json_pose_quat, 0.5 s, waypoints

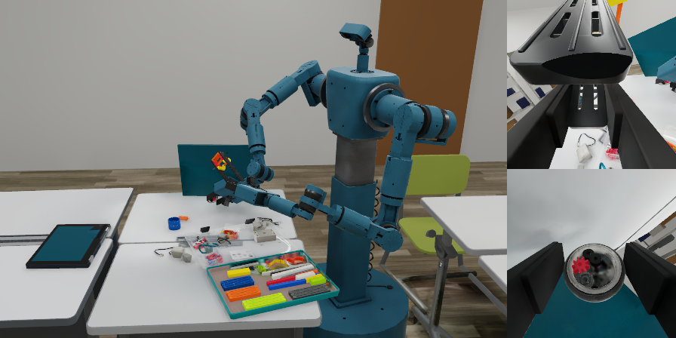R 541 -231 43, 58 -62 -53, 78 23 58, 49. L 578 148 254, 51 -86 6, -77 -49 -41, 24. Camera 1036 1614 876, -32 -88 -34, -94 34 0
{"right": {"position": [0.541, -0.231, 0.043], "rotation": [0.483, 0.621, 0.618, -0.017], "gripper": 0.049}, "left": {"position": [0.578, 0.148, 0.254], "rotation": [0.218, 0.512, -0.455, 0.695], "gripper": 0.024}}

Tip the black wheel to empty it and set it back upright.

{"right": {"position": [0.540, -0.234, 0.041], "rotation": [0.450, 0.369, 0.791, -0.187], "gripper": 0.043}, "left": {"position": [0.579, 0.148, 0.253], "gripper": 0.000}}
